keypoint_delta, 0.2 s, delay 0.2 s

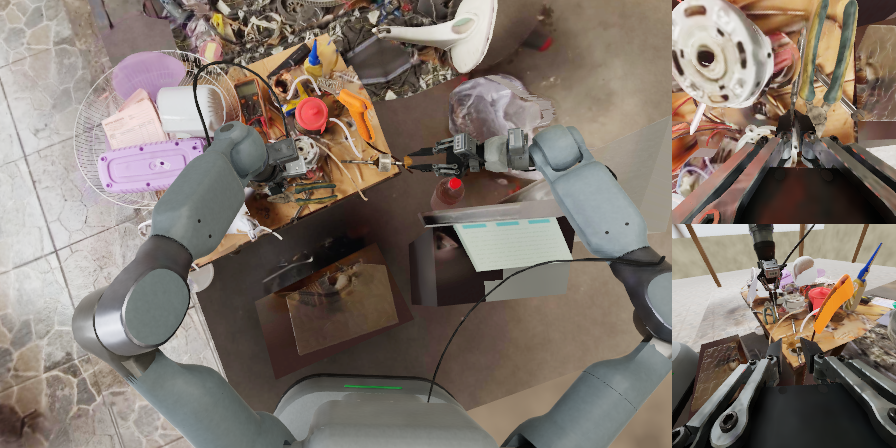R 175 950 311, -91 41 5, 6 0 100, 27. L -123 1037 278, 18 98 5, 24 0 -97, 6. Camera 1055, 0 99 17, 100 0 0

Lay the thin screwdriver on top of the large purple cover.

R500500500502501527498500473 L504499501499500503503501492
